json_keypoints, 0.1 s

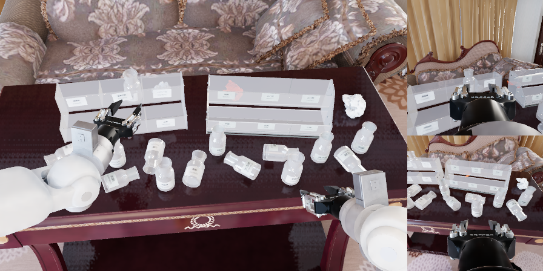R 467 -274 102, 73 13 -67, 17 -99 0, 57. L 698 148 143, 94 -25 -21, -26 -97 -1, 51. Camera -3 -11 838, 65 -2 -76, -2 -100 1
{"right": {"points": [379.1, -289.4, 182.4, 460.1, -236.1, 101.9, 473.3, -312.0, 101.7]}, "left": {"points": [585.0, 178.8, 169.1, 688.9, 114.0, 143.1, 707.5, 182.6, 143.7]}}

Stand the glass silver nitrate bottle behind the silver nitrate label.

{"right": {"points": [379.1, -289.4, 182.3, 460.1, -236.5, 101.8, 473.1, -311.6, 101.6]}, "left": {"points": [525.4, 192.9, 151.4, 615.8, 109.3, 125.1, 647.7, 178.6, 125.1]}}
